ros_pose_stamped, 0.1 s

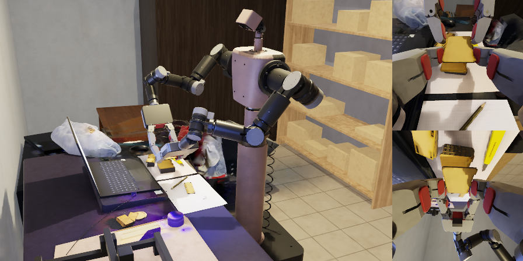R 473 -8 83, -1 71 -71, -100 0 1, 67. L 471 20 65, 4 -82 -57, -100 -2 -4, 66. Camera 956 1736 859, -32 -88 -34, -94 34 0
right_pose: {position: {x: 0.4728, y: -0.0083, z: 0.0829}, orientation: {x: -0.652, y: 0.654, z: 0.275, w: 0.268}}
right_gripper: {position: 0.0674}
left_pose: {position: {x: 0.4714, y: 0.0197, z: 0.0648}, orientation: {x: 0.629, y: -0.625, z: 0.342, w: 0.312}}
left_gripper: {position: 0.0662}

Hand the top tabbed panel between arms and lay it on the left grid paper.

right_gripper: {position: 0.0850}
left_pose: {position: {x: 0.4714, y: 0.0197, z: 0.0648}, orientation: {x: 0.629, y: -0.625, z: 0.341, w: 0.312}}
left_gripper: {position: 0.0655}
